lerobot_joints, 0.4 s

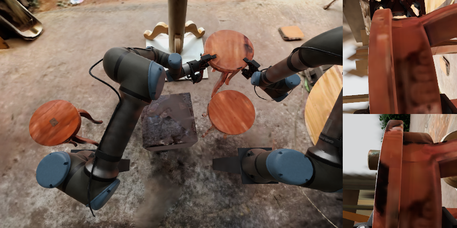R joints -102 -147 -110 -104 219 -94, 617 -450 561, 78 62 -2, 2 -5 -100, 74. L joints -117 -161 -65 -133 -49 -86, 638 -271 560, 36 -93 -2, 6 4 -100, 75. Camera 16 6 1428, 29 -1 -96, -1 -100 0
{"right_j1.pos": -101.6, "right_j2.pos": -146.9, "right_j3.pos": -109.6, "right_j4.pos": -103.7, "right_j5.pos": 218.5, "right_j6.pos": -93.5, "right_grip.pos": 84, "left_j1.pos": -116.8, "left_j2.pos": -161.4, "left_j3.pos": -65.3, "left_j4.pos": -133.4, "left_j5.pos": -49.5, "left_j6.pos": -86.1, "left_grip.pos": 85}

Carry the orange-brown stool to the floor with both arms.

{"right_j1.pos": -103.5, "right_j2.pos": -149.9, "right_j3.pos": -107.2, "right_j4.pos": -103.0, "right_j5.pos": 217.3, "right_j6.pos": -93.6, "right_grip.pos": 39, "left_j1.pos": -117.7, "left_j2.pos": -165.4, "left_j3.pos": -59.8, "left_j4.pos": -134.7, "left_j5.pos": -49.4, "left_j6.pos": -85.8, "left_grip.pos": 39}
